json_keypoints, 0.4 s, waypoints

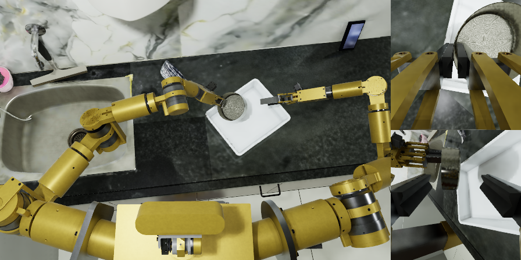R 448 -300 193, 7 86 -51, 29 -50 -81, 71. L 484 -132 141, 22 -47 -86, -66 -72 22, 5. Camera -34 -29 1328, 31 0 -95, -1 -100 -1
{"right": {"points": [439.9, -402.7, 254.0, 435.2, -276.8, 230.0, 461.2, -322.6, 156.2]}, "left": {"points": [457.4, -75.8, 243.7, 475.9, -141.1, 143.9, 492.6, -122.7, 138.2]}}

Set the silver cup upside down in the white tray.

{"right": {"points": [436.0, -411.9, 252.0, 430.9, -285.3, 230.2, 455.6, -331.2, 153.9]}, "left": {"points": [449.0, -104.8, 237.1, 473.9, -173.3, 141.2, 486.1, -158.4, 135.9]}}
